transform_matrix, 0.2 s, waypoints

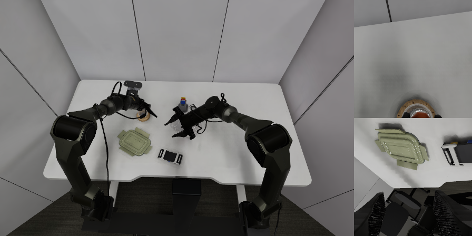R 286 32 155, -9 75 -65, -65 -54 -54, 49. L 450 192 113, 59 -15 -80, -24 -97 1, 20. Camera -162 -14 910, 56 3 -83, 5 -100 0
right matrix: 0.756 -0.648 -0.089 0.286 -0.376 -0.541 0.753 0.032 -0.536 -0.536 -0.653 0.155; gripper: 0.049
left matrix: 0.774 -0.238 0.587 0.450 -0.185 -0.971 -0.151 0.192 0.605 0.008 -0.796 0.113; gripper: 0.020

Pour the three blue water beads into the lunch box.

right matrix: 0.611 -0.789 -0.068 0.299 -0.412 -0.390 0.824 0.034 -0.676 -0.475 -0.563 0.178; gripper: 0.048
left matrix: 0.774 -0.238 0.587 0.450 -0.184 -0.971 -0.151 0.192 0.606 0.009 -0.795 0.113; gripper: 0.008
